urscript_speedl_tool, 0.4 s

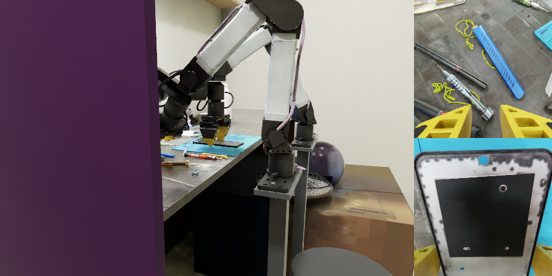R 29 215 1010, -1 100 -3, 43 3 90, 73. L -135 177 868, -37 68 63, 86 -1 51, 23. Camera 250, 0 20 98, 100 1 0

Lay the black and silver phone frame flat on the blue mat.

speedl(in_tool([0.000, 0.001, 0.003, 0.00, -0.02, 0.00]), a=5) # right
rq_move(86) # right
speedl(in_tool([0.000, 0.000, 0.000, 0.00, 0.00, 0.00]), a=5) # left
rq_move(191) # left
